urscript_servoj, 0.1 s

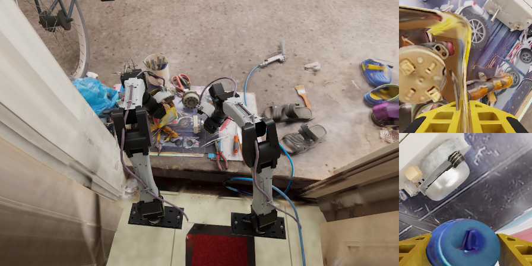R joints 24 124 98 -52 -7 -34, 415 5 54, 14 20 -97, 85 -52 2, 49. L joints 15 125 108 -77 26 63, 417 235 103, 7 -43 -90, -74 -63 24, 4. Camera -132 33 924, 50 3 -87, 9 -100 2
servoj([0.4154, 2.1608, 1.7104, -0.9151, -0.1183, -0.5981]) # right
rq_move(121) # right
servoj([0.2566, 2.1799, 1.8915, -1.3355, 0.4556, 1.0913]) # left
rq_move(245) # left

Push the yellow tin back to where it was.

servoj([0.3235, 1.9794, 1.4919, -0.6863, -0.2730, -0.6477]) # right
rq_move(237) # right
servoj([0.2507, 2.1933, 1.9948, -1.3131, 0.4344, 1.0469]) # left
rq_move(255) # left
